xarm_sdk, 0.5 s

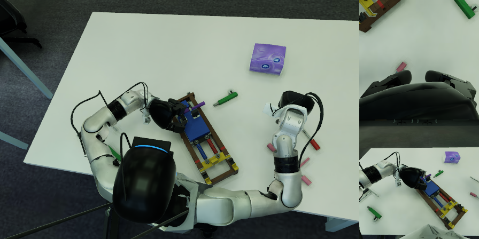R 314 -288 140, 0 30 -95, 100 -1 -1, 20, tips -28 72 128, -28 100 122, -56 44 53. L 293 21 89, 36 -47 -81, -79 -61 0, 30, tips 24 63 123, 29 104 124, 53 40 49. Camera -98 -164 902, 42 21 -88, 20 -97 -14
right.set_servo_cartesian([313.6, -288.1, 140.3, -179.5, -17.4, 89.1])
right.set_gripper_position(173)
right.move_thumb(-28.1, 72.3, 127.7)
right.move_index(-27.7, 99.8, 122.2)
right.move_middle(-56.1, 43.9, 53.2)
left.set_servo_cartesian([293.0, 21.2, 88.8, 179.8, -36.3, -52.2])
left.set_gripper_position(266)
left.move_thumb(24.1, 63.4, 122.5)
left.move_index(28.7, 104.2, 123.8)
left.move_middle(52.7, 40.3, 48.7)

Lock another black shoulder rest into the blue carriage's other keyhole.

right.set_gripper_position(235)
right.move_thumb(-27.9, 73.0, 127.6)
left.set_servo_cartesian([293.7, 21.9, 86.4, 180.1, -32.1, -52.1])
left.set_gripper_position(0)
left.move_thumb(23.0, 67.0, 121.9)
left.move_index(27.9, 101.6, 123.2)
